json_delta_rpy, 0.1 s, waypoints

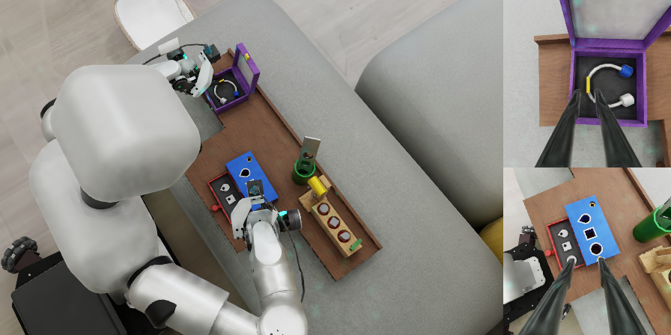R 229 -87 174, 25 62 -75, 92 -38 0, 26. L 322 249 97, 64 -1 -77, -1 -100 0, 18. Camera 101 -280 1145, 16 26 -95, 85 -53 0

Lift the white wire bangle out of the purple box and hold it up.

{"right": {"position": {"x": 0.8, "y": 0.0, "z": 0.4}, "rotation": {"roll": 0.0, "pitch": -0.4, "yaw": 0.0}}, "left": {"position": {"x": 7.6, "y": 0.8, "z": -19.9}, "rotation": {"roll": 0.2, "pitch": -0.1, "yaw": -0.2}, "grip": 0.40}}
